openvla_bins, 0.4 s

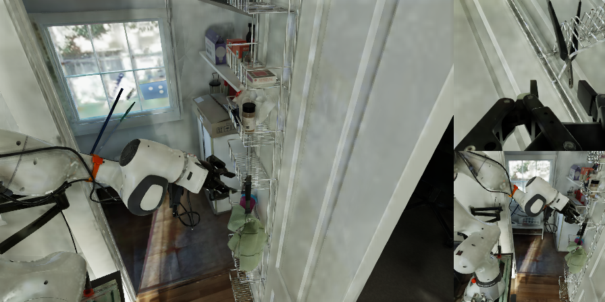R 18 101 827, 71 29 64, -11 -85 51, 48. Camera 898, 0 -83 -56

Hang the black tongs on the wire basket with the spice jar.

131 120 133 133 135 127 140
